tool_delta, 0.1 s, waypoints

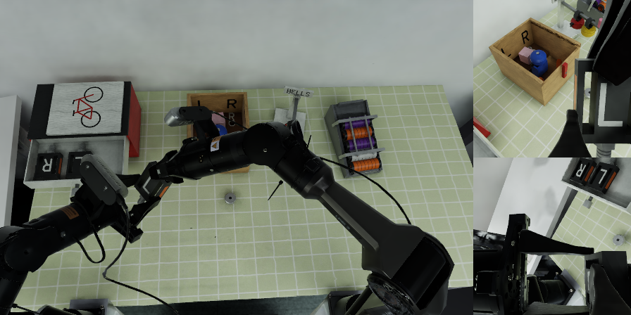R -113 595 244, -81 59 1, 52 70 49, 18. L -144 619 213, 59 58 57, 68 3 -74, 52. Camera 909, 4 91 42, 100 -4 0

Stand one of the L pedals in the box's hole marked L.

R498500500499498499490 L505499498501502499522
